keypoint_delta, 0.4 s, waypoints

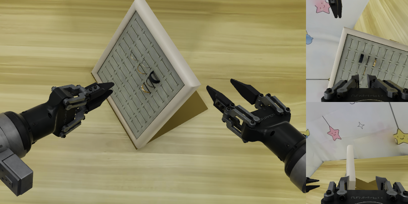R 116 774 271, -56 38 74, 81 44 39, 51. L -77 812 278, 72 45 53, -20 87 -46, 16. Camera 1000, 0 95 30, 100 0 0

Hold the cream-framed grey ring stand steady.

R485497510490499483475503485 L530498521499513484515513470
